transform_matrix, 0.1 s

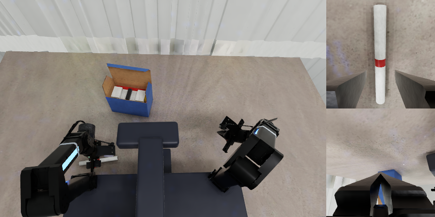R 224 -306 134, 43 55 -71, -78 62 1, 0. L 142 263 49, 0 0 -100, 99 13 0, 44. Camera -97 -32 945, 49 -2 -87, -2 -100 1
right matrix: -0.445 -0.783 0.434 0.224 -0.555 0.622 0.553 -0.306 -0.703 0.005 -0.711 0.134; gripper: 0.000
left matrix: -0.131 0.991 -0.002 0.142 0.991 0.131 0.004 0.263 0.004 -0.002 -1.000 0.049; gripper: 0.044

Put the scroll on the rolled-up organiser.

right matrix: -0.444 -0.784 0.433 0.225 -0.555 0.620 0.555 -0.305 -0.704 0.006 -0.710 0.134
left matrix: -0.136 0.991 -0.007 0.141 0.991 0.136 0.005 0.263 0.006 -0.006 -1.000 0.049
